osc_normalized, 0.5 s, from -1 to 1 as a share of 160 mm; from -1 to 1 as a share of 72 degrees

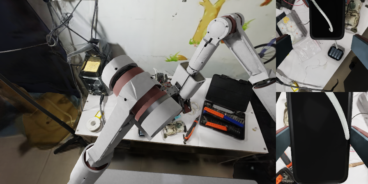R 450 13 83, -13 20 -97, 87 49 -1, 74. L 406 84 152, 32 -17 -93, -85 -49 -20, 78. Camera 191 102 583, 54 7 -84, 7 -100 -4

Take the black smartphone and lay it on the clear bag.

[0.000, 0.000, 0.000, 0.000, 0.000, 0.000, -0.58, 0.020, -0.058, -0.156, 0.004, -0.004, 0.004, -1.00]
